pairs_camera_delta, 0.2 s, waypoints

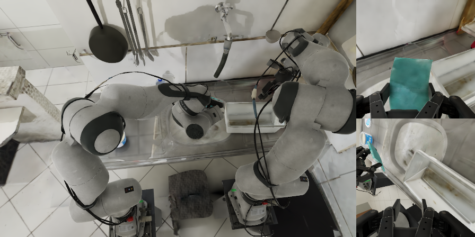R 440 -113 1036, -52 66 54, 68 -5 73, 45. L 184 -56 1076, 34 -31 89, 91 34 -24, 74. Camera 1135, -2 -47 -88

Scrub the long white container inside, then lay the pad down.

R: position x=-6 y=-5 z=-12 rotation rx=-0.8 ry=-1.9 rz=+3.8 grip=-1 | L: position x=+53 y=-2 z=-1 rotation rx=+2.4 ry=+4.3 rz=+9.6 grip=-40
